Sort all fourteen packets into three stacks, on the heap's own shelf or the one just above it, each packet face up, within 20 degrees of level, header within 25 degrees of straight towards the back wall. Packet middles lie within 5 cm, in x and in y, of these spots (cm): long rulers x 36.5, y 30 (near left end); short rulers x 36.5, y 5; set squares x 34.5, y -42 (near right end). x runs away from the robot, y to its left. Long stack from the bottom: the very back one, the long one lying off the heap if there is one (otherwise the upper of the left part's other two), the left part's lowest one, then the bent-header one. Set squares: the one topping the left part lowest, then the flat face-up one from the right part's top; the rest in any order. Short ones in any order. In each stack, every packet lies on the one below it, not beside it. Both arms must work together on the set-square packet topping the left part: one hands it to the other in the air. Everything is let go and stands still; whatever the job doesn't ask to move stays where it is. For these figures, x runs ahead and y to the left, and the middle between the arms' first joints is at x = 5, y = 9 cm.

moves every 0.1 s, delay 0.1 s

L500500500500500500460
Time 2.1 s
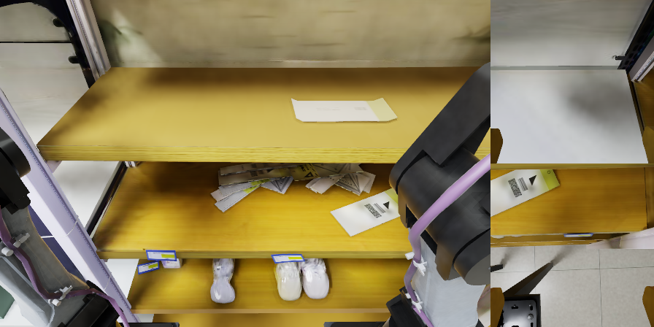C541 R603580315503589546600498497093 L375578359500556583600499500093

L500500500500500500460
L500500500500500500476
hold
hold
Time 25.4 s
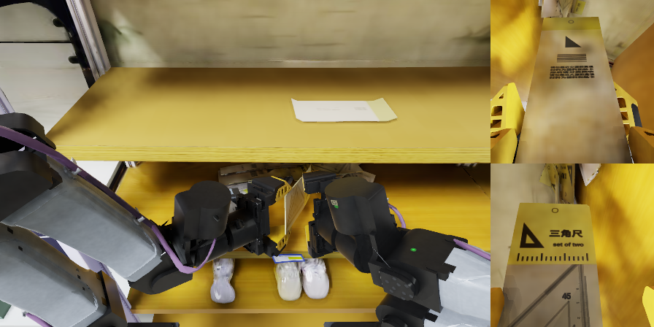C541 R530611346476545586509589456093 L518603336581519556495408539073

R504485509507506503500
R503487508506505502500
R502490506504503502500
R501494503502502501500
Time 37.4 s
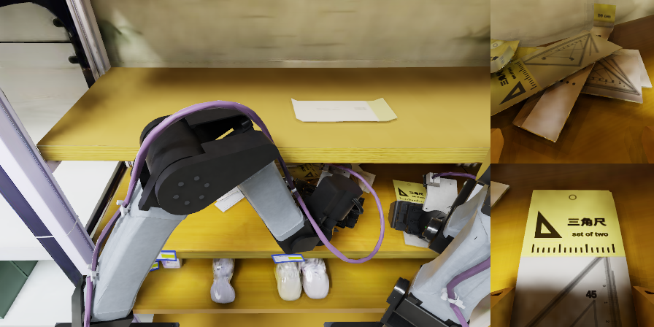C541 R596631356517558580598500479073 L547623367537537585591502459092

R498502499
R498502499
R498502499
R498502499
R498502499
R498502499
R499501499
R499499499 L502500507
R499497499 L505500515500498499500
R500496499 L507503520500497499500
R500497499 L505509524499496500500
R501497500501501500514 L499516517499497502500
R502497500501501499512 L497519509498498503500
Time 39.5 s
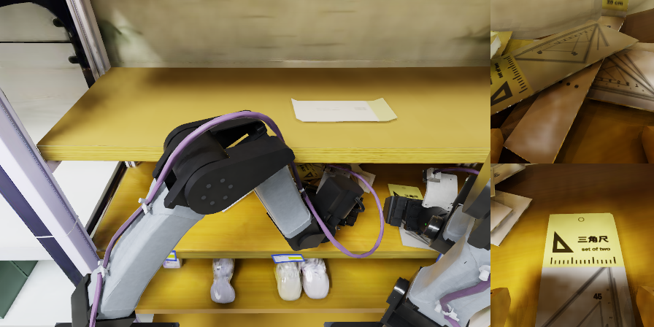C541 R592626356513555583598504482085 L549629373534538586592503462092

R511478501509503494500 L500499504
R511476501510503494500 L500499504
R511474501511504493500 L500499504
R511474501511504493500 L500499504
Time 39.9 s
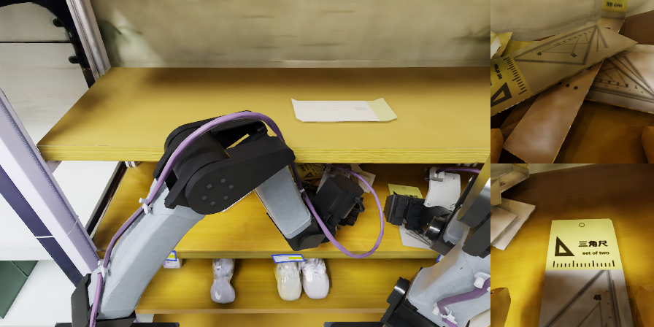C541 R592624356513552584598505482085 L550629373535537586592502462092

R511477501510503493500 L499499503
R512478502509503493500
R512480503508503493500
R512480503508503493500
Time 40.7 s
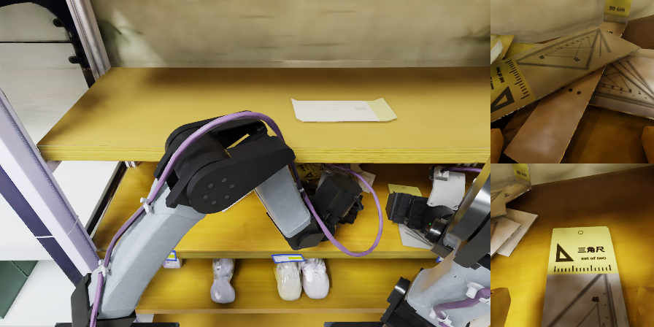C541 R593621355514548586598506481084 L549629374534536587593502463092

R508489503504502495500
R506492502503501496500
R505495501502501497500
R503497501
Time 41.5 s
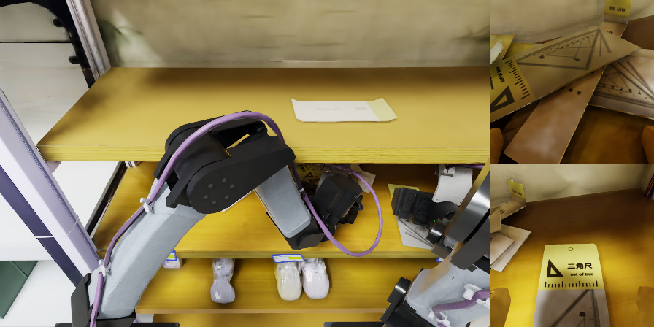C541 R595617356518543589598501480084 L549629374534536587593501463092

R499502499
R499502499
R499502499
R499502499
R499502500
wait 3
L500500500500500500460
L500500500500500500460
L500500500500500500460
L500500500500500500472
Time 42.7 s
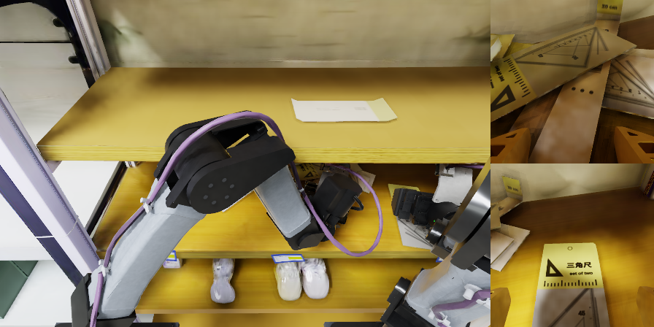C541 R595617356518543588598501479084 L549629374534536587593501463049

L500500500500500500481
L500501500500500501487
L500501500500500501487
L500501500500500501487
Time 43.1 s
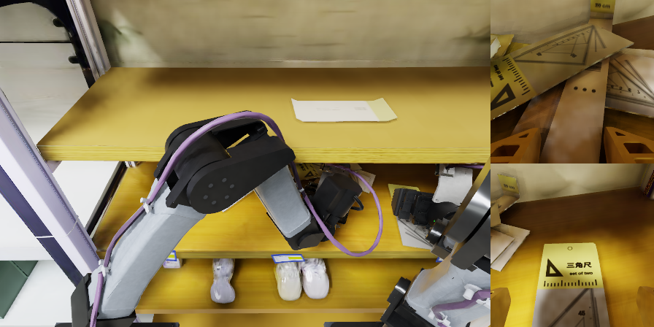C541 R595617356518543588598501479084 L550629374535536587593501462039

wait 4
L500499498
L500498497
L499497496
L499496494
L499495489
L498495485
L497495480
L495495475
L494493473500499500488
L494492472500499500489
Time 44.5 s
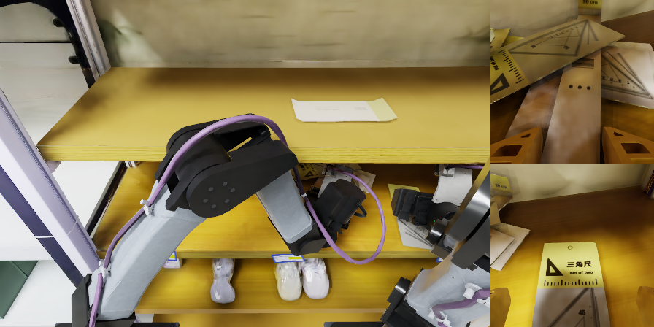C541 R595618356518543588598502479084 L550629370535536586593502462037

L494491472500499500490
L494490472500499499490
L493489473
L492488473
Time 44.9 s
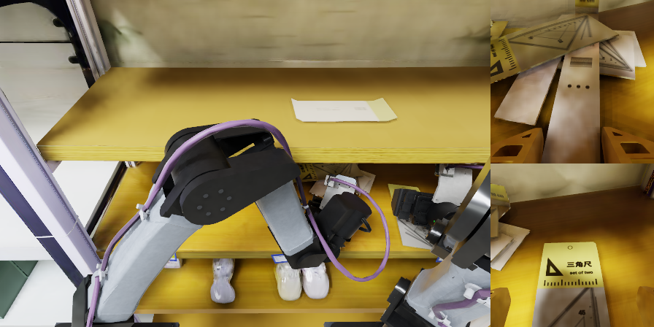C541 R595618356518543588598502479084 L550630363536537586592502461036

L491488474
L490488474
L491487482501497500490
L490487484501497500490
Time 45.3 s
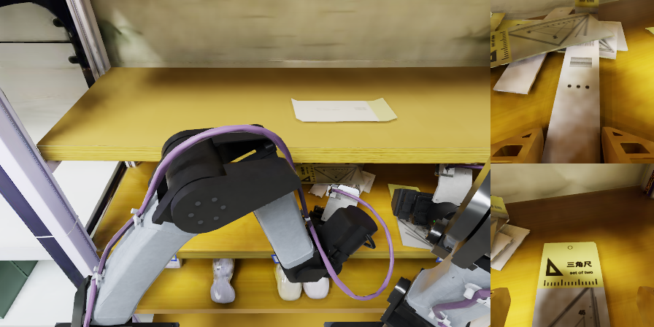C541 R595618356518543588598502479084 L549630355537537585592501460036

L490487486501497500490
L489487485501497500490
L490487487502497500490
L490487488502497500490
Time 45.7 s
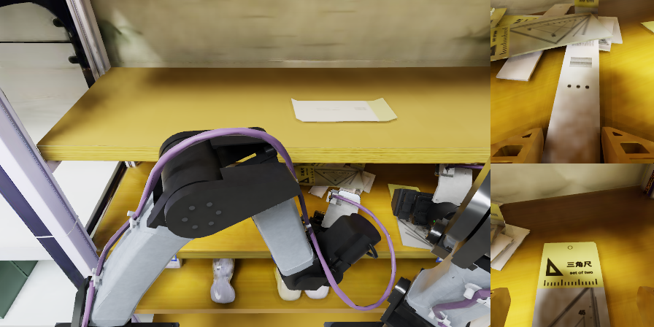C541 R595618356518543588598502479084 L549630352536537585592501461036

L490486489502497500490
L489486488
L489486488
L490486490
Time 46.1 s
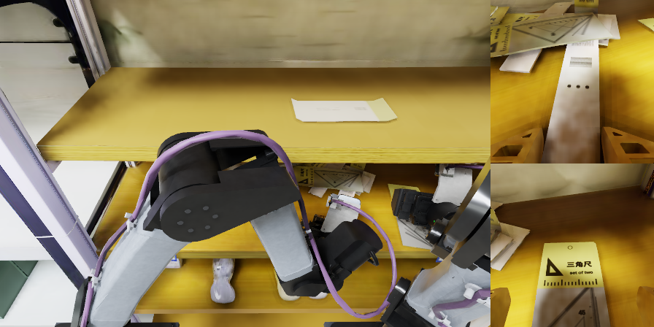C541 R595618356518543588598502479084 L548630349536537586592502461036

L492487493
L492486495
L493486496
L493486496
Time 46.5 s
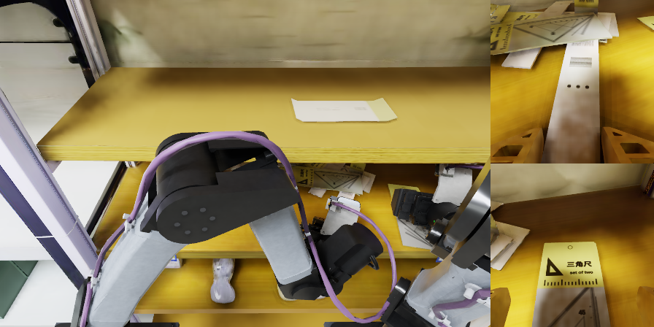C541 R595618356518543588598502479084 L547630348535537586592502461036

L493486496
L495487497
L497491499
L498496500
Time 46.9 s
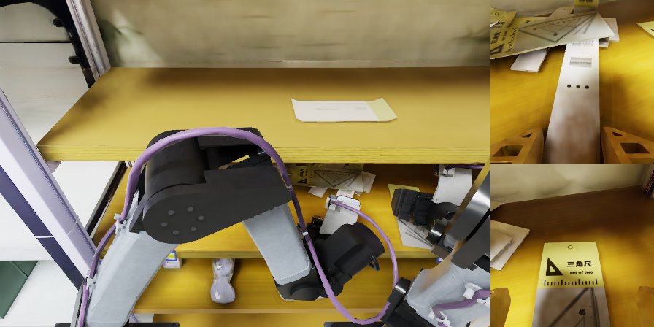C541 R595618356518543588598502479084 L546627347534536587593502462036

L498501500
hold
hold
hold
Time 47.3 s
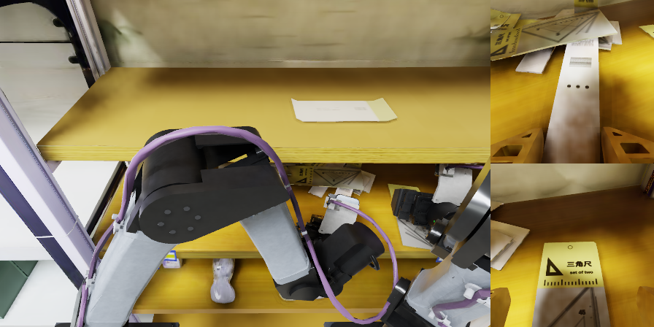C541 R595618356518543588598502479084 L545626347533536587593502463036

hold
L497500496499501500490
L493499493499502500490
L488498488500503499490
L487497486500504499490
L489496484500504497490
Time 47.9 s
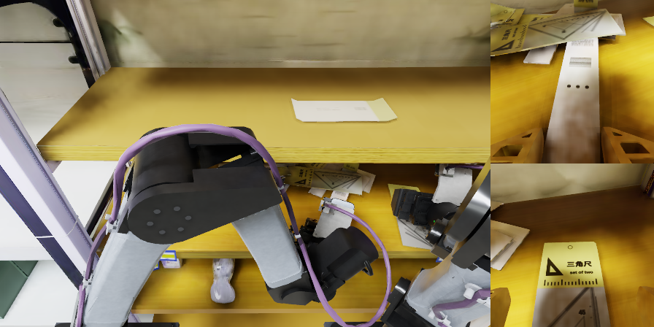C541 R595618356518543588598502479084 L541627344534538586592505462036

L492492484500504495490
L494491483501503494490
L495490483501503494490
L495491482501502494490
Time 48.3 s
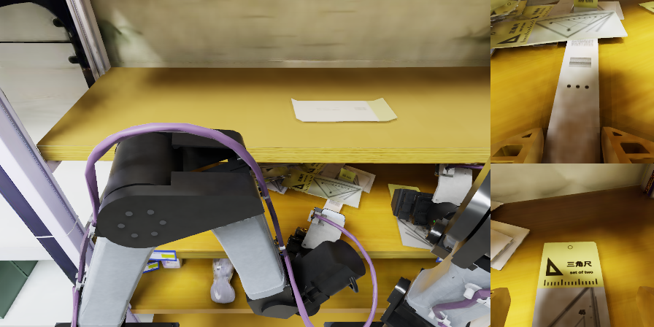C541 R595618356518543588598502479084 L536628338537539585591506458036

L493492483501502494490
L493492483501501494490
L492493483501501494490
L493492483500500494490
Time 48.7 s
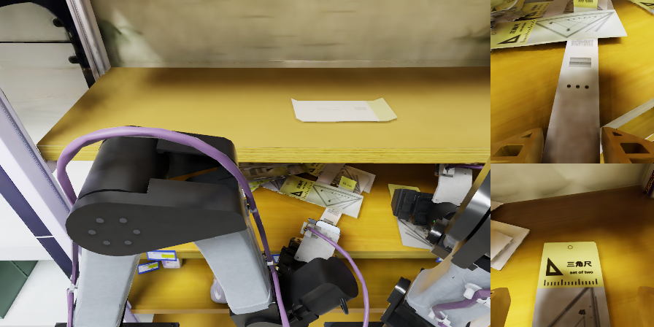C541 R595618356518543588598502479084 L533627332540538583589506455036

L494493484500500495490
L496493489500499495490
L495497492
L493501493500499500490
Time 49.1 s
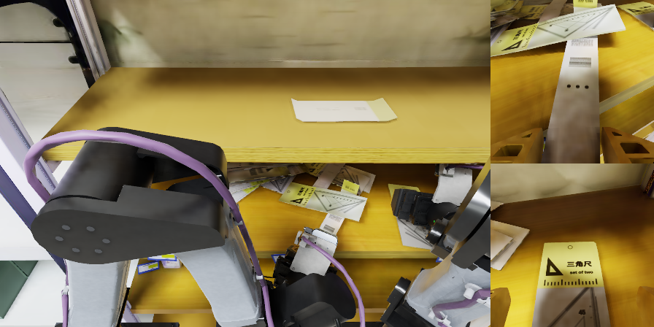C541 R595618356518543588598502479084 L531625326543536583588501453036

L493502493
L493502493
L495501496499503499490
L497501499497506497490
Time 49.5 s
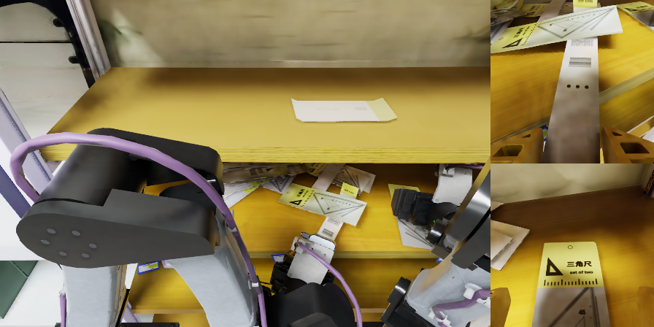C541 R595618356518543588598502479084 L530625324544536582588501453036

L501500500495509494490
L509497499493513491490
L513495500493514490490
L514494500493515489490
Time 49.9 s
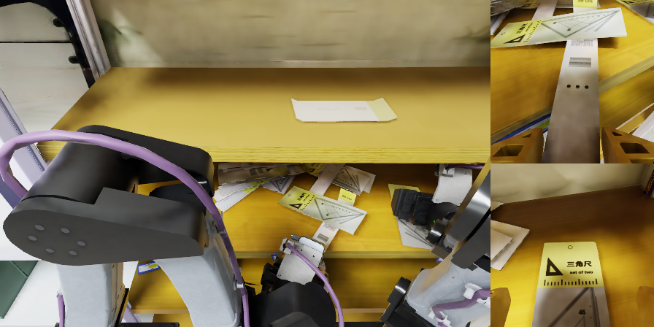C541 R595618356518543588598502479084 L527627323549539578585497448036

L516493498493516489490
L516492497492517489490
L517491496493517488490
L517490495493517488490
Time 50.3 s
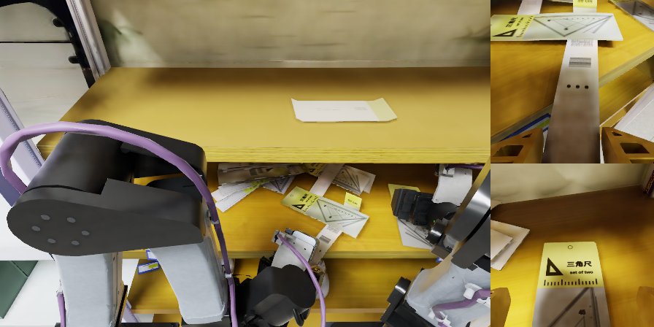C541 R595618356518543588598502479084 L527628323558541571580490441036

L516490495493517488490
L516491495493518488490
L515490495493518488490
L515490493494518487490
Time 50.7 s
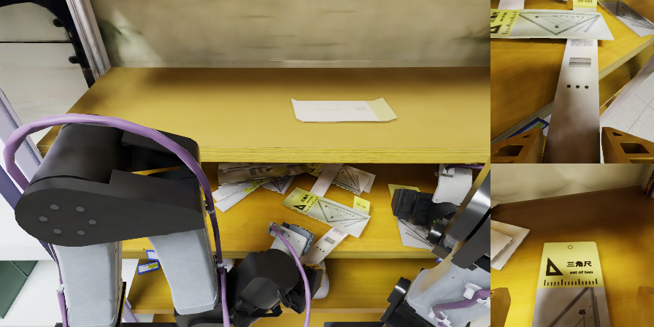C541 R595618356518543588598502479084 L528627324569541560571478434036

L515491492494519488490
L515492492494519488490
L512495493496516491490
L510497492498512494490
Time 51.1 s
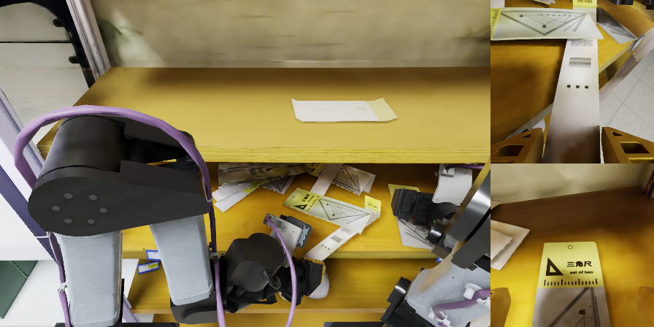C541 R595618356518543588598502479084 L530625324578538550562467429036

L509497492500510496490
L508498494501508496490
L507498495501507497490
L506499496501506497490
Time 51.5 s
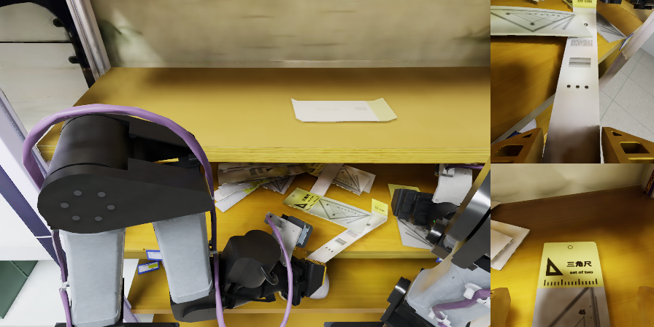C541 R595618356518543588598502479084 L531625323581537545557464426036

L504498498501504498490
L503497499501503498490
L502497500
L502499500
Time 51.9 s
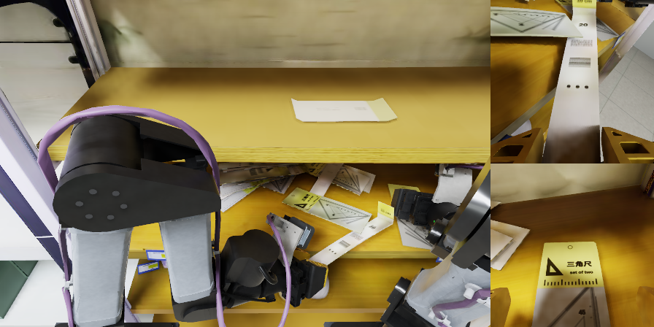C541 R595618356518543588598502479084 L532625322584535542553463424036

hold
hold
hold
hold
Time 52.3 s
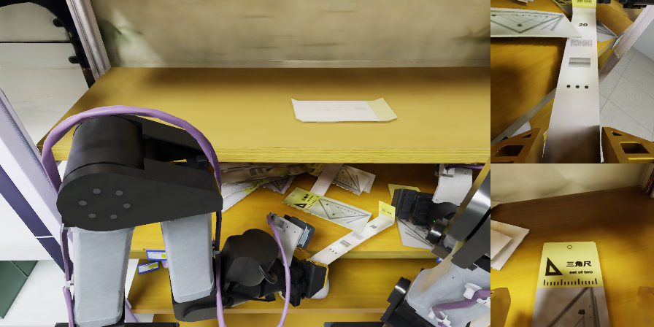C541 R595618356518543588598502479084 L532625322584535541553463423036

R506498499500500500482
R511497498500500500482
R512496499500500500491
R511493501 L500500500498501499490
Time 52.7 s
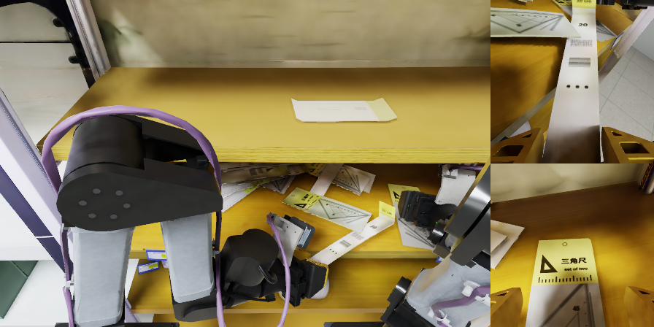C541 R597618355520544587597502476067 L532625322584535541553463423036

R508492502501496499500 L500500500497502499490
R507493502501496499500 L500500500496502499490
R506494502501496499500 L500501500495502499490
R505494502501496499500 L500501499495502498490
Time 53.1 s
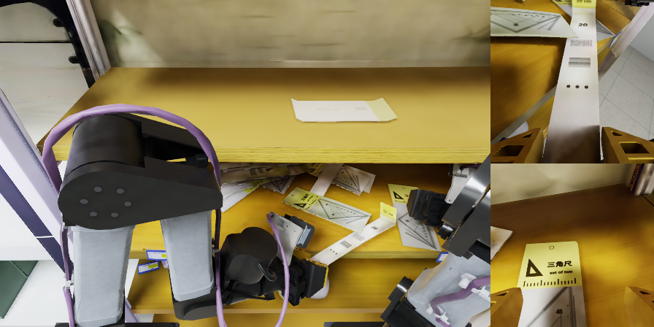C541 R601617355521544587597502475067 L533625322585535539551462423036

R503495502501496499500 L500501499493504498490
R501494503501496499500 L500501498491505497490
R499495503501496499500 L500502498489506497490
R499495503501497499500 L500502496488507497490
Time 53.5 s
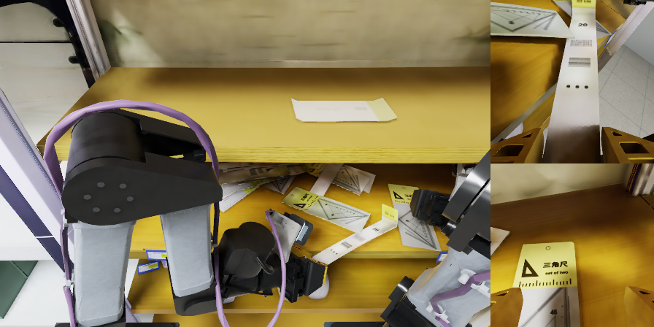C541 R602617354520545587597502476067 L533625323587535534547458423036

R500495503502497499500 L500503495487508497490
R500494503502497499500 L501503494487509497490
R500495503502497499500 L501503494490507498490
R500496502 L502503494493505498490
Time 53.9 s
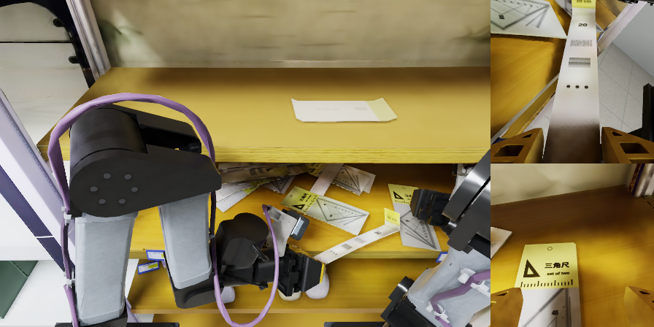C541 R602616355519544588597503478067 L532626322590535525541449425035

L502501495495503499490
L502500498497501499490
L502498500
L502498500
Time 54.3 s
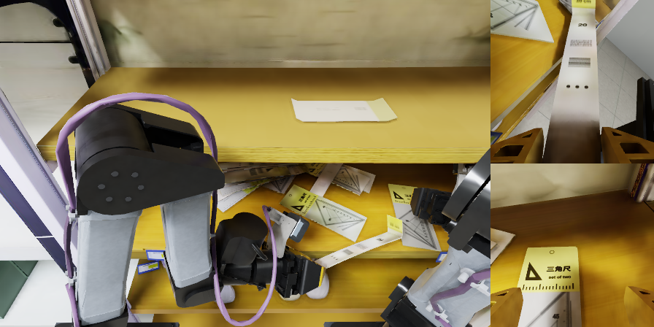C541 R602616355518543588598502479067 L532627321591536521538446425035

L502498501
L501498501
hold
hold
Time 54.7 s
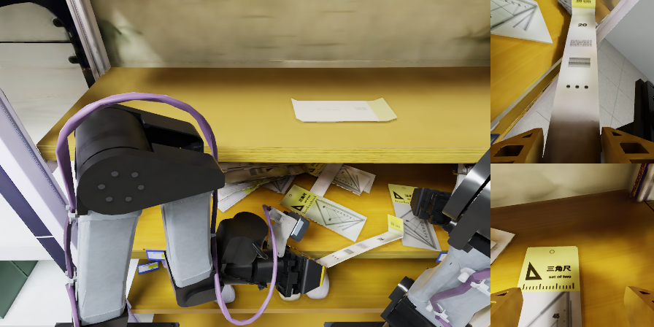C541 R602616355517543588598502480067 L533626321591535520538445426035

hold
L500496500498499499490
L501492500497499498490
L501487500495498496490
